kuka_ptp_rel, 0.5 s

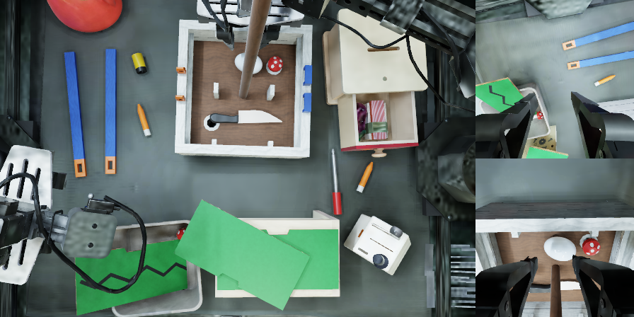R joints -30 30 -24 7 85 63, 211 -26 123, -13 1 -99, -4 -100 0, 39. L joints -13 -22 26 -1 85 -4, -50 243 208, 0 0 -100, 98 -17 0, 42. Camera -2 3 701, 3 -3 -100, 0 -100 3

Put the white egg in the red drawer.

R: PTP_REL {A1 0.44, A2 0.88, A3 2.16, A4 0.01, A5 -3.27, A6 0.14}
R: GRIP(60.3)
L: GRIP(42.3)
